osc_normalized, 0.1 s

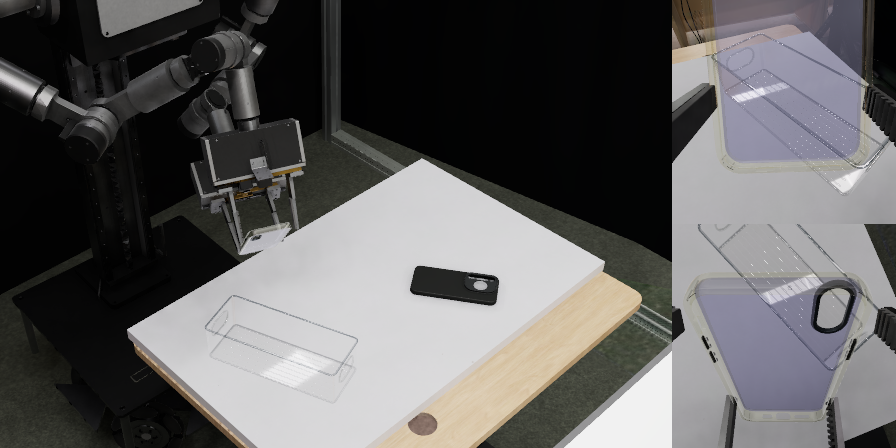R 544 -47 245, 40 -14 -90, -35 -94 -1, 92. L 486 -26 174, 85 -33 -41, -37 -93 -3, 72. Base. Camera 1604 -825 1300, -59 52 -62, 66 75 0

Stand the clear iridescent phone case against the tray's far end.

[0.000, 0.000, 0.000, 0.000, 0.000, 0.000, -1.00, -0.013, -0.008, 0.005, -0.001, 0.006, -0.003, 0.30, 0.000, 0.000, 0.000]
